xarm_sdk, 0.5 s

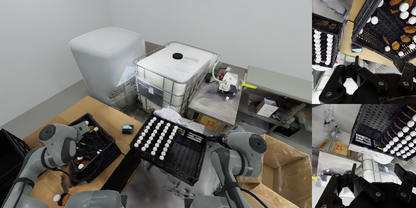R 349 -358 498, 50 2 -87, 1 100 2, 87. L 336 453 455, 40 -2 -92, 8 100 1, 81. Camera -44 22 1228, 68 1 -73, 4 -100 3
right.set_servo_cartesian([349.1, -358.4, 497.6, 178.4, 29.7, 178.5])
right.set_gripper_position(845)
left.set_servo_cartesian([335.8, 452.7, 455.2, 179.2, 23.8, 175.4])
left.set_gripper_position(788)

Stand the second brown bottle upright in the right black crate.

left.set_servo_cartesian([329.4, 528.1, 428.9, 178.6, 20.3, 171.0])
left.set_gripper_position(792)
